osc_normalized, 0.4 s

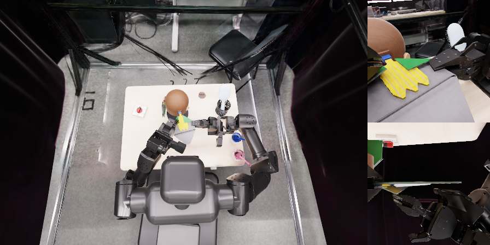R 394 -80 199, 8 100 0, -1 0 100, 2. L 401 23 235, 74 -45 -50, -42 27 -87, 0. Camera 25 1 1270, 33 -2 -94, -4 -100 1

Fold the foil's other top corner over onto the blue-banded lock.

[0.000, 0.000, 0.000, 0.000, 0.000, 0.000, 1.00, -0.004, -0.012, -0.023, 0.013, 0.025, 0.003, 1.00]
